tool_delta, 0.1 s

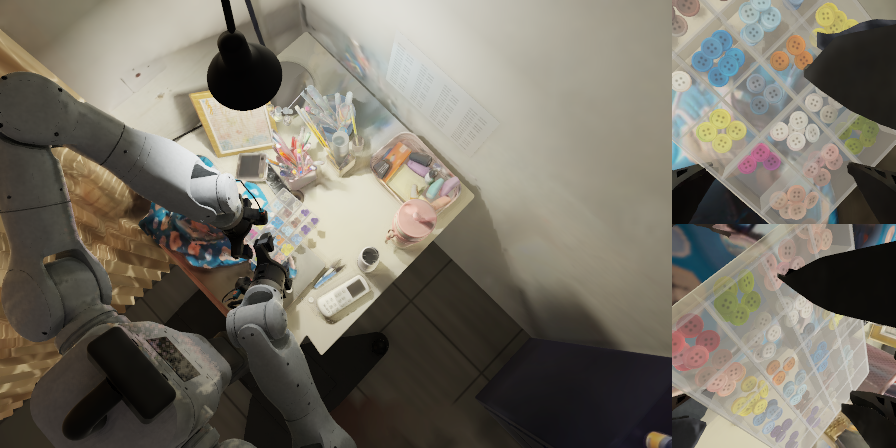R -137 1074 142, 4 74 67, -30 -63 72, 79. L -213 1090 177, 14 98 -17, 7 -18 -98, 79. Camera 1172, 0 98 19, 100 0 0

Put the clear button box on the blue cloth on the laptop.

R516513501497506496500 L489501498500502494500
